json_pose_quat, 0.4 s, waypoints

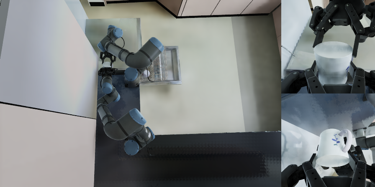R 206 -388 1068, 21 89 -40, -95 28 12, 72. L 208 -370 1038, 13 -77 -62, -99 -10 -9, 67. Camera -76 141 2418, 0 -20 -98, -100 2 0
{"right": {"position": [0.206, -0.388, 1.068], "rotation": [0.408, -0.476, 0.688, 0.366], "gripper": 0.072}, "left": {"position": [0.208, -0.370, 1.038], "rotation": [0.261, 0.656, -0.618, 0.347], "gripper": 0.067}}

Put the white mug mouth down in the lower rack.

{"right": {"position": [0.206, -0.388, 1.069], "rotation": [0.408, -0.475, 0.689, 0.365], "gripper": 0.031}, "left": {"rotation": [0.261, 0.655, -0.618, 0.347], "gripper": 0.033}}
